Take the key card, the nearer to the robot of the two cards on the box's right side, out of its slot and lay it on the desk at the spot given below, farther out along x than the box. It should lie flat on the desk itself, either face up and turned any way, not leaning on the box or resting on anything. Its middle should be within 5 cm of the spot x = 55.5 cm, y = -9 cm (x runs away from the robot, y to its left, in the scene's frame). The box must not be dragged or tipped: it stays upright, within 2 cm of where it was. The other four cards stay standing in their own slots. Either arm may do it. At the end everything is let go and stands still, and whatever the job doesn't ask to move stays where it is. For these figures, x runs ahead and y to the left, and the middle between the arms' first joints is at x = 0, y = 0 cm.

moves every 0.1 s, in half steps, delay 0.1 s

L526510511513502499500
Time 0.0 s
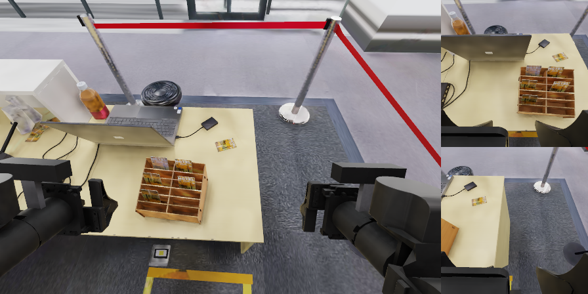C555 R555601280505568573600498495074 L433602283503567574600502494075

L553522522527504496500
L556528521528504495500
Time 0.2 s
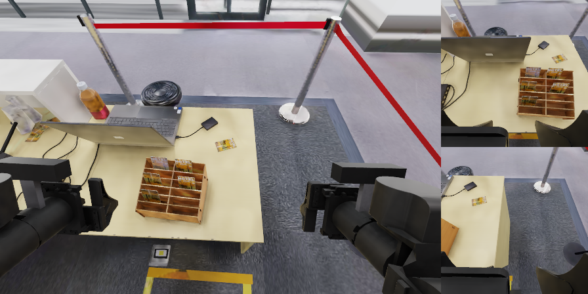C555 R555601280505568573600498495074 L435601284504564577600502493075

L560542526529502496500
L556540538535498495500
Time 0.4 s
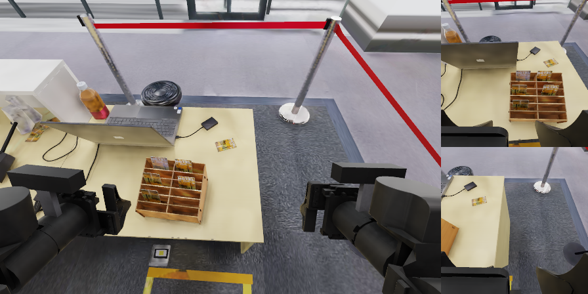C555 R555601280505568573600498495074 L440603285508559580599501489075

L547536534532496495500
L554532535535498495500
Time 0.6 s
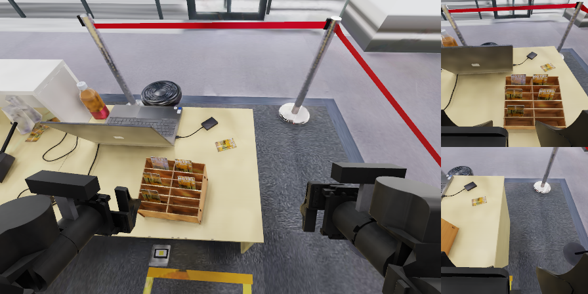C555 R555601280505568573600498495074 L446607287511552585599501487075

L554524542542496492500
L548524536538496494500
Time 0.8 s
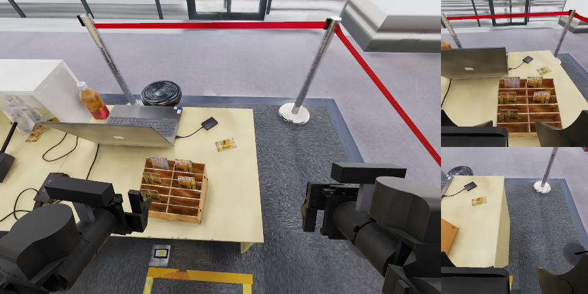C555 R555601280505568573600498495074 L451609289513544589599501485075

L551530535536496493500
L554534542539496493500
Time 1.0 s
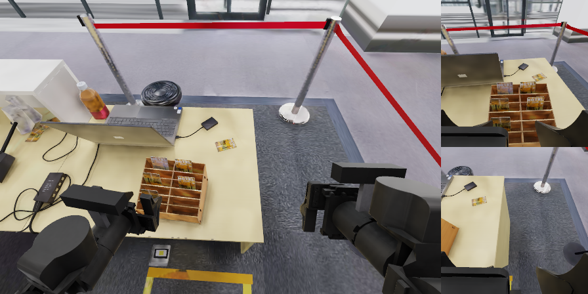C555 R555601280505568573600498495074 L455610291515537592599501484075

L546542536532496495500
L545550531524496497500
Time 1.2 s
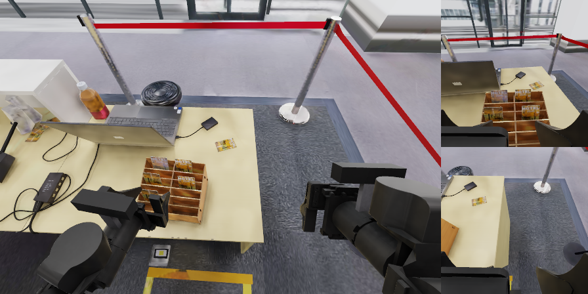C555 R555601280505568573600498495074 L462611294517525595598501482075

L536538529521494497500
L534532528521494497500
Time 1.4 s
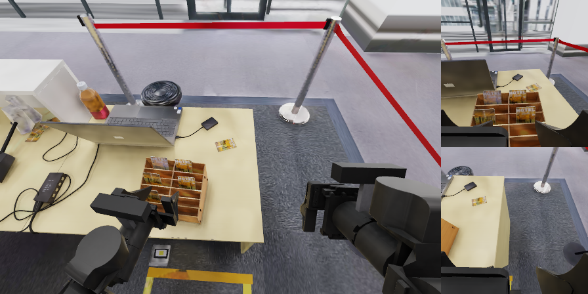C555 R555601280505568573600498495074 L466613297518519597598500482075

L528540519514494500500
L516542511508494503500
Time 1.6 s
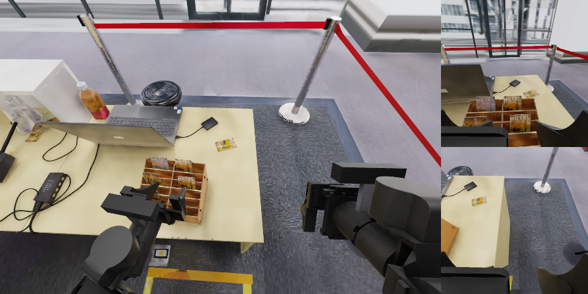C555 R555601280505568573600498495074 L470613299518513597598499482075

L507544507504494505500
L504546505498494506500
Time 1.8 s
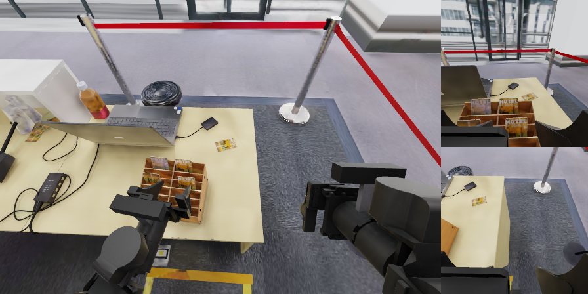C555 R555601280505568573600498495074 L472614301518509598598498482075

L502552504495494507500
L503556502492496509500
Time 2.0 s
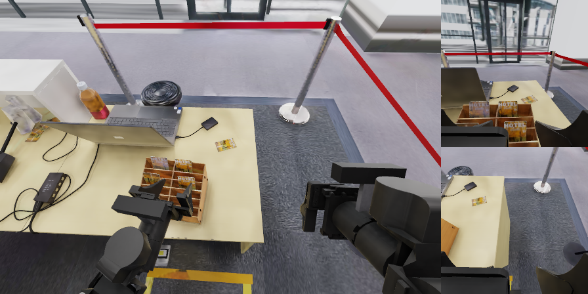C555 R555601280505568573600498495074 L473613302518507598598498482075

L503554502492496509500
L504550505492496509500
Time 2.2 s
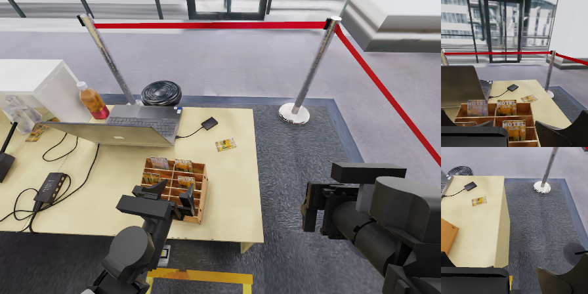C555 R555601280505568573600498495074 L474615302518507598598498482075

L504546505494496508500
L502538504494496508500
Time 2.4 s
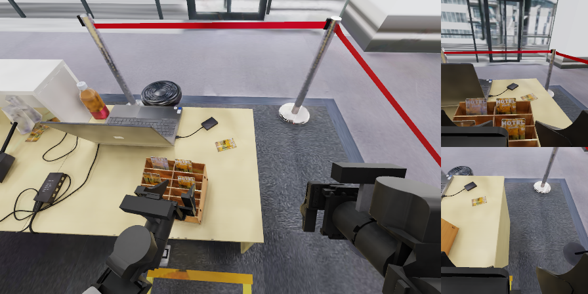C555 R555601280505568573600498495074 L474617302518508598598498483075

L499530502495496507500
L497526501495496507500
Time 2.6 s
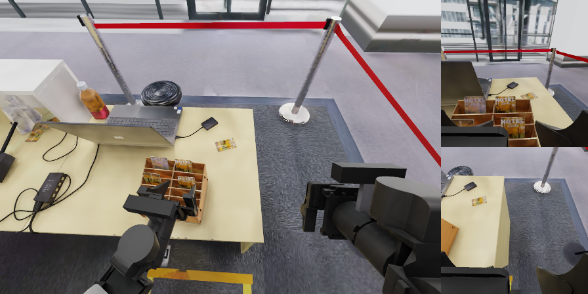C555 R555601280505568573600498495074 L475618303517508598598499483075

L497526501495496507500
L497528501495496507500
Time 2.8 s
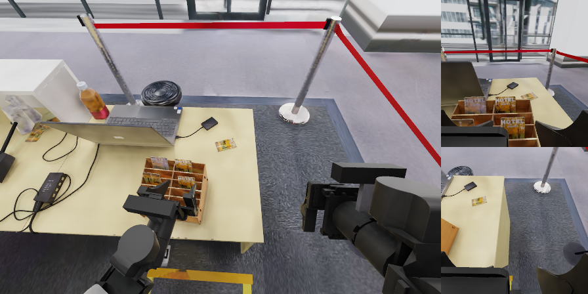C555 R555601280505568573600498495074 L475618303517508598599499483075

L497526501495498507500
L497518501497498505500
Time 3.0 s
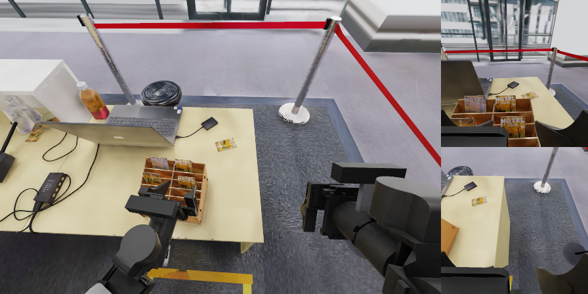C555 R555601280505568573600498495074 L475620303516509598599500484075

L497508498
L498504499
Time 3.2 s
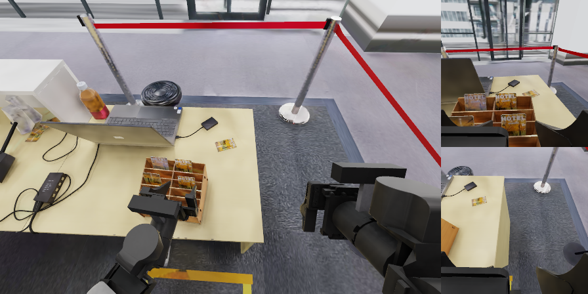C555 R555601280505568573600498495074 L475621303516510598599501484075

L499504497
L499504497
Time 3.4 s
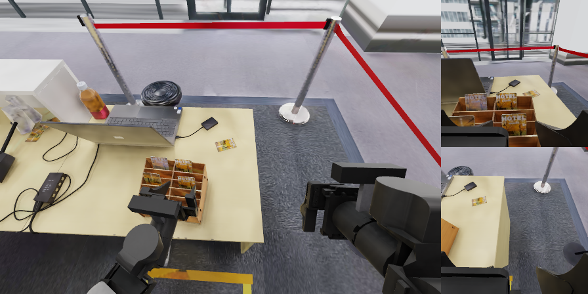C555 R555601280505568573600498495074 L475621303515510598599501484075

L501504498
L499504497
L499506497
L499504497
L499506497
L499506497
L499506497
L501510516497498501500
L504512529
